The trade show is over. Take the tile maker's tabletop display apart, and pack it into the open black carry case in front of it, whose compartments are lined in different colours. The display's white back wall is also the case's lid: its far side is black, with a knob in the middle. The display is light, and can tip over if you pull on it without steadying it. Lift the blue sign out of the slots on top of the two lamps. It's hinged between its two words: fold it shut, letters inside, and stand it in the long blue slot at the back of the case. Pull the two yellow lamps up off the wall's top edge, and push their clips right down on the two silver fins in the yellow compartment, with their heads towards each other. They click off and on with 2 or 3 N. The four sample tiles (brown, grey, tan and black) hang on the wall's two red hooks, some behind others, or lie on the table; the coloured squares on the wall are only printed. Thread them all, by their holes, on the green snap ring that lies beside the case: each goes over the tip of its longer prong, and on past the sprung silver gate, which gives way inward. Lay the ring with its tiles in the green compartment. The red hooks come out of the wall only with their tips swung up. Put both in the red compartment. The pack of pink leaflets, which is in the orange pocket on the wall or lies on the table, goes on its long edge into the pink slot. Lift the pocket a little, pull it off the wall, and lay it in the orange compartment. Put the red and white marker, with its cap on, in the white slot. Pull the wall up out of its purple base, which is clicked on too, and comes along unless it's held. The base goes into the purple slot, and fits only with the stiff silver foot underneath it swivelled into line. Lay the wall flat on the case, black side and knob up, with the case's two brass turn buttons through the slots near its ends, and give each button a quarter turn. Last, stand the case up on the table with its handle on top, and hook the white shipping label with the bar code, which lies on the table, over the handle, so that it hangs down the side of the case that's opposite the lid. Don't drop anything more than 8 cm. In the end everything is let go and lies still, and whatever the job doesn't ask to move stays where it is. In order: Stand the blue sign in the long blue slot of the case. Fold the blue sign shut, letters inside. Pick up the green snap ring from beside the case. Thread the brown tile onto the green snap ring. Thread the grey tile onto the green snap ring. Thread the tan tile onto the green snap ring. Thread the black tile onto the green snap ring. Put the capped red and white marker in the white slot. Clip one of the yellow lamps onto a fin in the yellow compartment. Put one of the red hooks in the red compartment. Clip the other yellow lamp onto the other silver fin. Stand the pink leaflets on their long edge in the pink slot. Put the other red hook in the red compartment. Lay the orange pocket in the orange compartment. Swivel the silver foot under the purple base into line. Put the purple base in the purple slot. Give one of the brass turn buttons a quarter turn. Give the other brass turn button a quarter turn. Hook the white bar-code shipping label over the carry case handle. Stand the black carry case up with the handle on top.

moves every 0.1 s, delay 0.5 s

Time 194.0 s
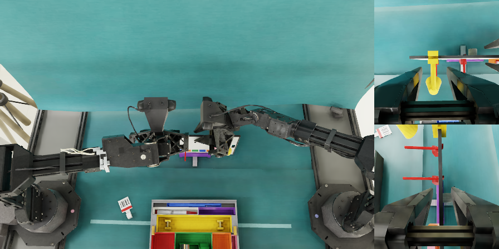C565 R501713338429570504502497600024 L479702333501584554600500499033

R497499500
R498500499
hold
R500500499500500500476
R500500500500500500476
R500500500500500500489
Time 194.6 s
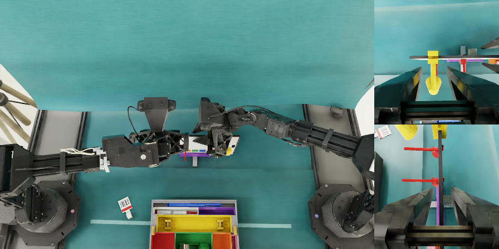C565 R500713338429570504502497600024 L479702333501584554600500499033

hold
hold
hold
hold
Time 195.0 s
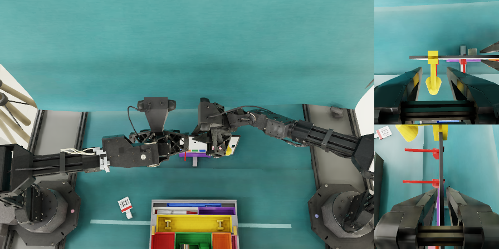C565 R500713338429570504502497600005 L479702333501584554600500499033

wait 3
R500503501
R500506500
R501507501
R501506501
R502506499
R503506500
R502506499
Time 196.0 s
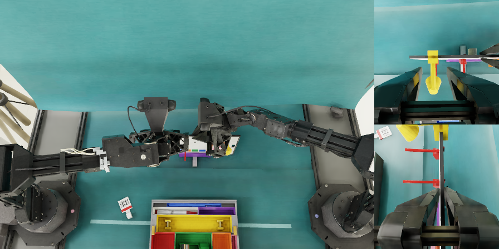C565 R499713338428570504502496600005 L479702333501584554600500499033

R503506500
R503507499
R502506499
R503506499
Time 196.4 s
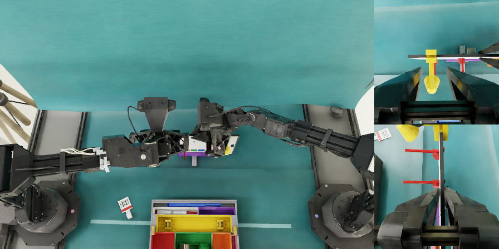C565 R499713338428569504502496600005 L479702333501584554600500499033

R503506500
R502506499
R502506499 L497502504500500499492
R503506499 L494505508500500499492
R503506499 L493504507500500500495
R502506499 L494501504
R502506499 L496507506
R502506499 L498516511
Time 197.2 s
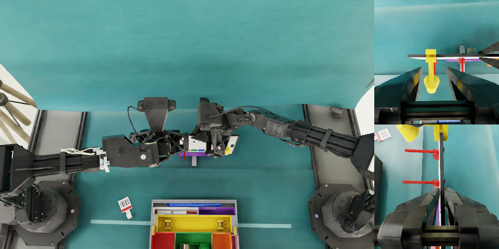C565 R499713338428569504502496600005 L479702333501584554600499498030

R502506499 L498516511
R502505499 L497513508
R502505499 L497509503
R502505499 L498506502
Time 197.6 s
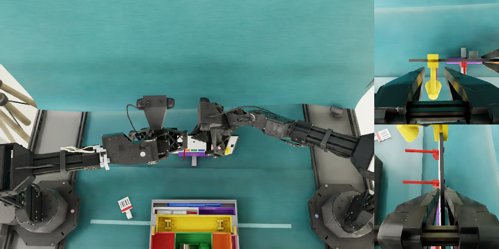C565 R499713338428569504502496600005 L479704336501584554600499499026

R503505499 L497506501
R503505499 L497505501
R502505499 L497505500
R502506499 L497504500
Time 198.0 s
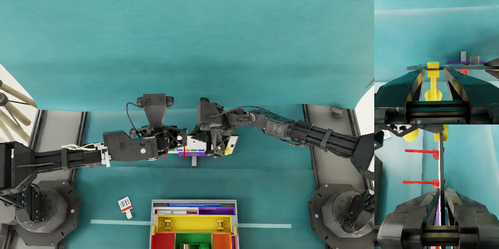C565 R499713338428569504502496600005 L478707339503584554600498499025

R502506499 L498503500500500501482
R503506499 L499502500500500501482
R502505499 L500502500500500500491
R502505499 L499502500500500500493
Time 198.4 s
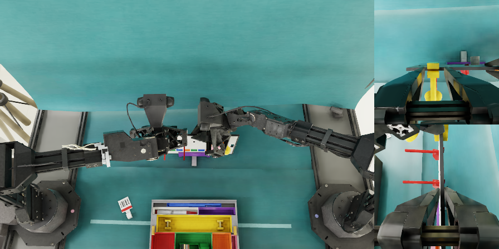C565 R499713338428569504502496600005 L478707339502584554600498498025

R503506499 L499501500500500500493
R503506498 L499501500500499500493
R502505499
R502506498
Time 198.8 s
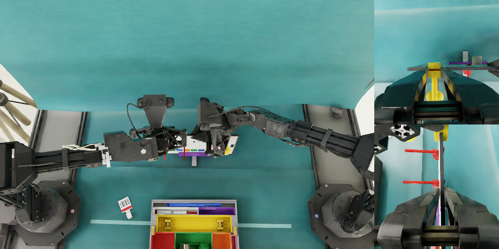C565 R499713338428569504502496600005 L478708339502584554600499498015

R502506498
R503505499
R502506498 L500494500
R502506498 L500488500
R503505499 L500482500
R502506498 L503476500
R503506499 L503473488
R503506499 L503471476
R503506499 L509477464501508498490
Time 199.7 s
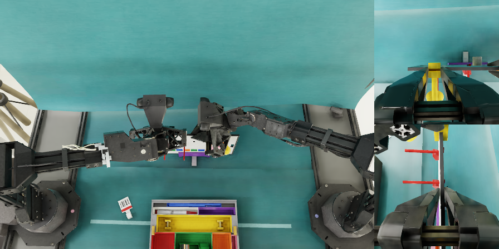C565 R499713338427569505503496600005 L477708339501584555600500500015

R503506499 L517485454500514497490
R503506499 L515489466500512497490
R503506499 L515497475499514498490
R503505500 L518503478499518498490
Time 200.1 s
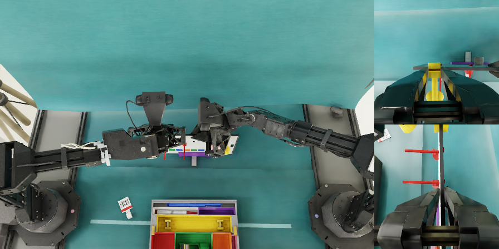C565 R499713338427569504501495600005 L476703338497584554600502502015

R503505500 L522507474499522499490
R503505500 L524510470499524499490
R503506500 L524512469499524499490
R503506500 L524514470499524500490
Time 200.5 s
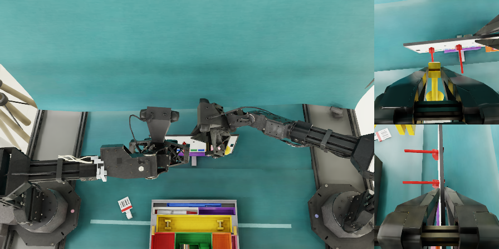C565 R499713338427569504502495600005 L481702326505584554599502488015

R503504500 L525515470499523500490
R503505500 L525514471500523500490
R503505500 L524515470499523501490
R503505500 L524514470499524501490
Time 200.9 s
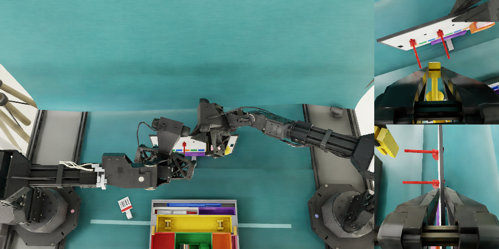C565 R499713338427569504502495600005 L488706318519584550593502463015

R503505500 L525514469499523500490
R503505500 L525514469499523500490
R503505500 L524514469499523500490
R503505500 L525513468498523499490
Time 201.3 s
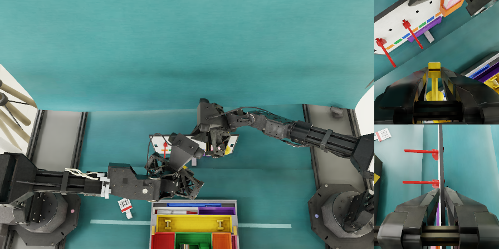C565 R499713338427569504502495600005 L496712309530585543579503439015

R503505500 L526511468498523499490
R503505500 L527509468498523498490
R503505500 L527508468498523498490
R503505500 L528507468498523498490
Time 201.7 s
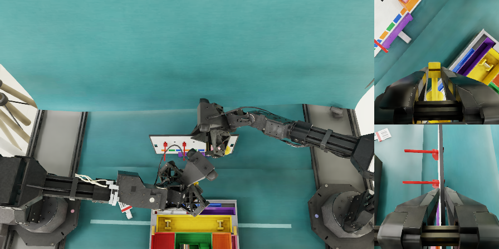C565 R499713338427569504502495600005 L503719301537586534560506420015

R503505500 L528507467498523498490
R503505500 L529506467497522497490
R503505500 L525510470497518497490
R503505500 L521511476497514497490
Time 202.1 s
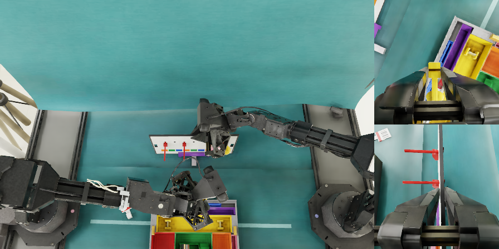C565 R499713338427569505502495600005 L510726292543588522535506407015

R503505500 L517509479498511497490
R503505500 L513502485498507497490
R503505500 L510499488498504496490
R503505500 L509499490499502496490
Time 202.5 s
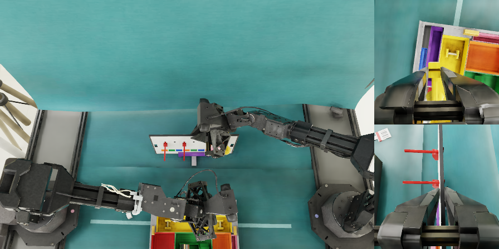C565 R499713338427569505502495600005 L517733284545589510510506401015

R503505500 L508500492499502496490
R503505500 L506501492499502497490
R503505500 L505500492499501497490
R503505500 L504500492499501497490
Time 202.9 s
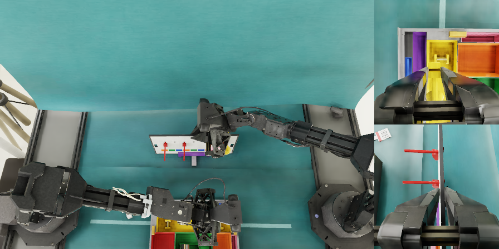C565 R499713338427569505502495600005 L519739281545589505502505400015

R503505500 L503501493
R503505500 L503501492
R503505500 L503498492
R503505500 L504494492
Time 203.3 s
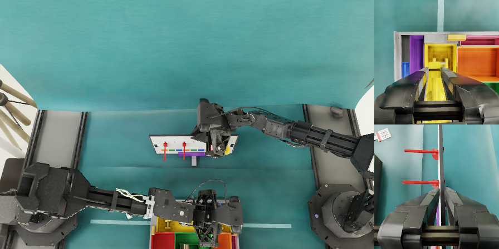C565 R499713338427569505502495600005 L521742281546589505501505400015

R503505500 L504493492
R503505500 L504493492
R503505500 L504492493
R503504500 L504491493
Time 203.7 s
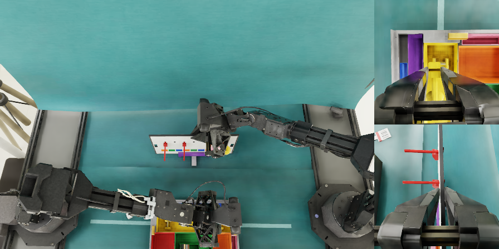C565 R499713338427569505502495600005 L521745281547588505501505400015

R503505500 L504492493
R503505500 L503492496
R503505500 L503492498
R503505500 L503493500
R503505500 L503493500
R503505500 L503494500
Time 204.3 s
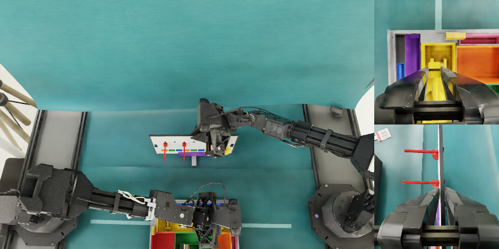C565 R499713338427569505502495600005 L521745279547588504500505400015

R503505500 L502495500
R503505500 L501497500
R503505500
R503505500
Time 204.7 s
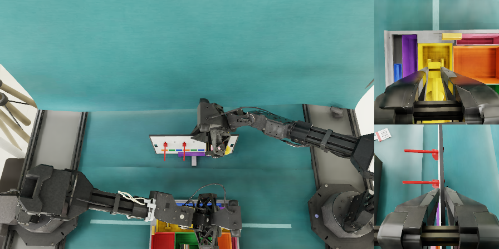C565 R499713338427569505502495600005 L521744279547588504500504400015

R503505500
R503504500 L500503500
R503505500 L500506500
R503505500 L500506500
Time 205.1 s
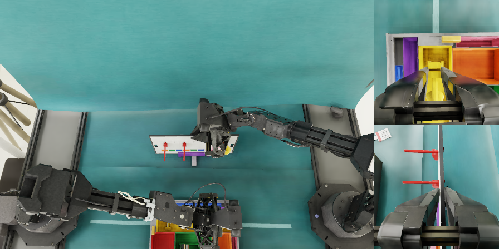C565 R499713338427569505502495600005 L521743279548588504500504400015

R503505500 L499506500
R503505500 L498506500
R503505500 L498507500
R503505500 L498506500
R503505500 L498506500
R503505500 L498506500
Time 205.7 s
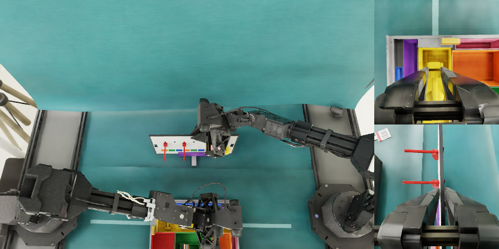C565 R499713338427569505502495600005 L522743279549587503500504400015

R503505500 L498506500
R503505500 L498506500
R503505500 L498505500
R503505500 L498505500
R503505500 L498504500
R503505500 L499503500
R503505500
R503505500
R503505500
R503505500
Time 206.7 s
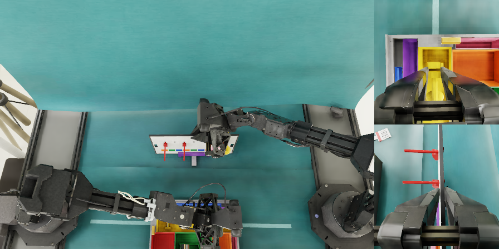C565 R499713338427569505502495600005 L522744279549587503500504400015

R503505500 L500500500
R503505500 L499503500
R503505500 L500503500
R503505500 L499505500
R503505500 L499505500
R503505500 L499504500
R503505500 L500504500
R503505500 L499504500
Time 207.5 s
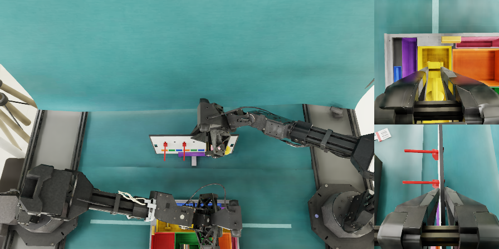C565 R499713338427569505502495600005 L522745279549587503500504400015

R503505500 L499505500
R503505500 L499505501
R503505500 L499507500
R503505500 L499508500
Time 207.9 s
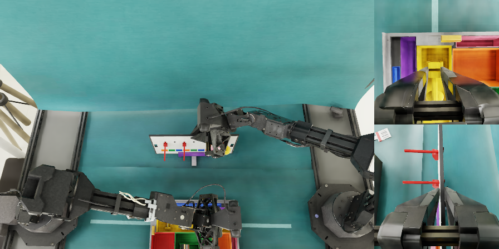C565 R499713338427569505502495600005 L522746279548587503500504400015

R503505500 L499508500
R503505500 L499510500
R503505500 L498510501
R503505500 L498510501
